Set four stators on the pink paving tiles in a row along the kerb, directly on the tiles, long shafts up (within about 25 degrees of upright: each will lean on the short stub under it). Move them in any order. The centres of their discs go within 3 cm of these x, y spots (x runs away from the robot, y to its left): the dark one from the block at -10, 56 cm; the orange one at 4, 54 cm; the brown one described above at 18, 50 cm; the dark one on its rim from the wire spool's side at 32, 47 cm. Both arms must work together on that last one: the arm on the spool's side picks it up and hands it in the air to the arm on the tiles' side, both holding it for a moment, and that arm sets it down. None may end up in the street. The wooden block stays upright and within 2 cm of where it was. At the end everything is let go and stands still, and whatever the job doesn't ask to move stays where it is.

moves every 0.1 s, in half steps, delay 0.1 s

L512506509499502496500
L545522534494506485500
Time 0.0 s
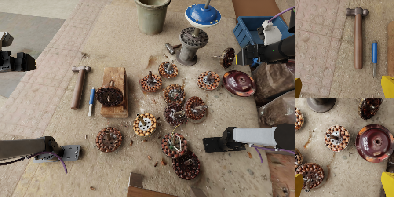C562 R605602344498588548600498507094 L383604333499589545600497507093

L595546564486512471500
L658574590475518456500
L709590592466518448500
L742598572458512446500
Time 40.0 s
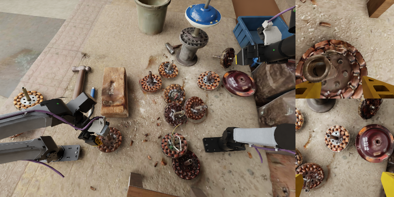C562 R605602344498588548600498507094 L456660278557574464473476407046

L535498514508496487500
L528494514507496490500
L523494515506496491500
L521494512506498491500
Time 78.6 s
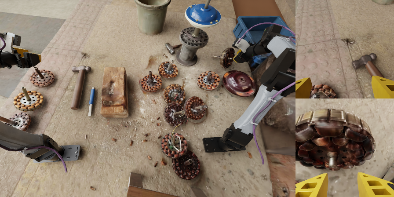C562 R642656403485584552558464573033 L367624371532551580593499464070

R480538497494496505500
R479536498495496504500
R478538501495496504500
R477534499495496504500
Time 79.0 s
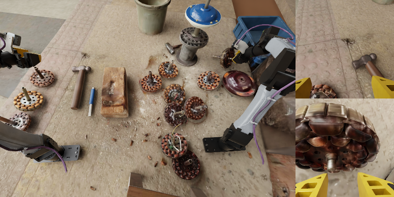C562 R642658404485584553558464573033 L367624371532551580593499464070

R476534498492498503500
R474532499492498503500
R476528498495498504500
R476528498495498504500
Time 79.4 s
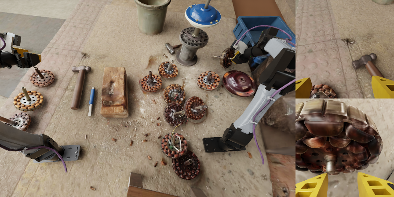C562 R642659404485584552558465574033 L367624371532551580593499464070

R476528498494498502500
R476528498494498502500
R476528498494498502500
R476528498495498504500
R476528498495498504500
R476528498494498502500
R479514488494498502500
R481502481494498502500
R483496477495498504500
R483490473494496502500
R484492475495498504500
R481492474495498504500
R479492475495498504500
R481490477495498504500
R482486479495498504500
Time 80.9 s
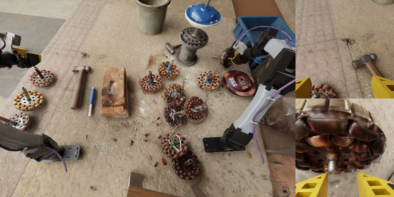C562 R642660403485584551558465574033 L367624371532551580593499464070

R483486480
R484484482
R488482487
R491480494
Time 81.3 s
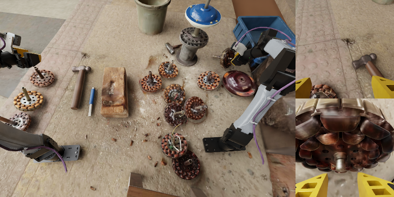C562 R641660401483585549558468575033 L367624371532551580593499464070

R494486499
R497496502
R497506502
R497506502
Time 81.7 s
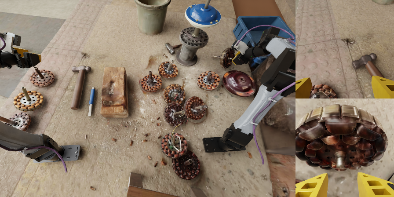C562 R640658401483585550558468575033 L367624371532551580593499464070

R498506504
R500506503
R501506502
R501506502
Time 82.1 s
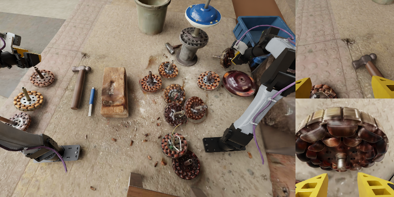C562 R640658401483585550558468575033 L367624371532551580593499464070

R501506502
R501504502
R501504502
R501504502
R501504502
R501504502
R501504502
R501504502
R501504502
R501504502
R496510505
R492514509
R492514509
R496518511
R501524512
R504526509
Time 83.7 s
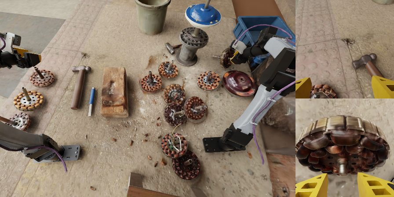C562 R638658402482585550556467576033 L367624371532551580593499464070

R504530512
R502530513
R501526512
R503524510
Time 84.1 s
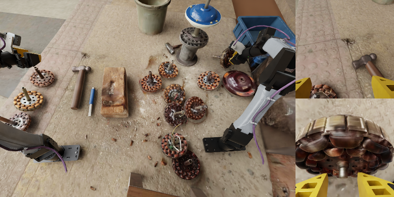C562 R638660402482585550556467576033 L367624371532551580593499464070

R506518508
R507518510
R508518507
R508518507
